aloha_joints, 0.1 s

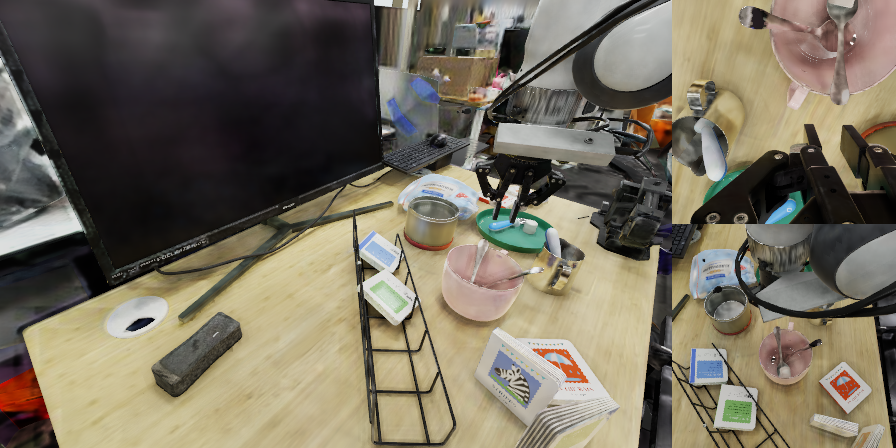R joints 9 -1 -14 -139 -5 140 68, 486 -56 160, 2 -7 -100, 93 37 -1, 23. Camera 372 522 439, 57 -63 -53, -73 -68 3
[0.151, -0.009, -0.242, -2.420, -0.094, 2.438, 1.181, 0.26]

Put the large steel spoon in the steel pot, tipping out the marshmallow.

[0.166, -0.007, -0.224, -2.431, -0.109, 2.454, 1.263, 0.27]
